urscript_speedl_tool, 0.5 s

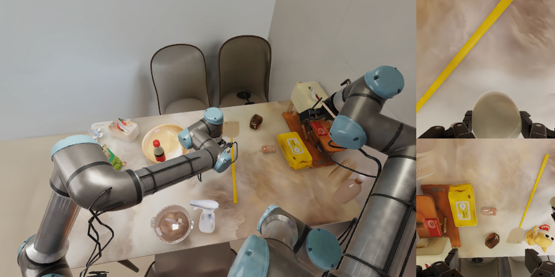R 372 589 557, -8 88 46, -99 -1 -14, 88. L 24 938 618, 0 100 0, -78 0 -63, 62. Camera 1020, 0 78 62, 100 0 0

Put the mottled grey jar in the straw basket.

speedl(in_tool([0.000, 0.000, 0.000, 0.00, 0.00, 0.00]), a=5) # right
rq_move(0) # right
speedl(in_tool([0.000, 0.000, -0.129, 0.00, 0.00, 0.00]), a=5) # left
rq_move(189) # left
